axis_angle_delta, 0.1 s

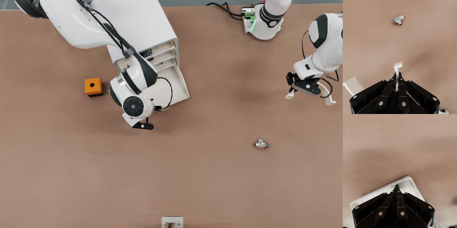R 469 -94 31, -34 5 -94, -9 -100 -1, 0. L 439 542 155, 0 -1 -100, -50 -87 1, 9. Camera 865 30 1038, -34 -2 -94, 0 100 -2

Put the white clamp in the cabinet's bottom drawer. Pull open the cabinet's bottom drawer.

right position: 0.8 0.3 0.2; rotation: -0.39 -0.74 -0.55 2.8; gripper: 0.0
left position: -1.5 -4.8 1.4; rotation: 0.07 0.01 1.00 7.5; gripper: 0.1
